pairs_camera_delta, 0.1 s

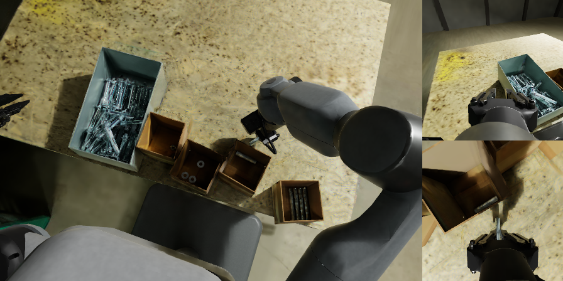R 145 -8 1026, 0 27 96, -55 -81 22, 12. L -458 -99 826, 51 -44 74, 77 61 -16, 26. Camera 1000, 0 -27 -96

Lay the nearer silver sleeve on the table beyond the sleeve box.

R: position x=+0 y=+1 z=+0 rotation rx=+0.0 ry=-0.1 rz=-0.4 grip=+13 | L: position x=+0 y=+0 z=+0 grip=-1
